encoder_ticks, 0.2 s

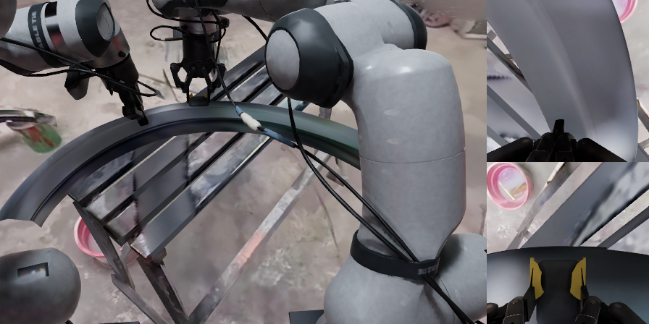R joints 16 38 10 -77 3 100 19, 586 24 986, -29 5 -96, 7 -100 -7, 51. L joints 19 -5 -29 -135 -18 129 -96, 474 152 1016, -4 -19 -98, 99 12 -7, 0. Camera -132 -25 1602, 62 -7 -78, -7 -100 4
2229,2486,2167,1175,2086,3186,2264,51,2266,1993,1714,514,1842,3513,955,0

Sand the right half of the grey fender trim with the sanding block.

2261,2538,2162,1261,2054,3130,2266,11,2266,2016,1712,510,1844,3522,954,0
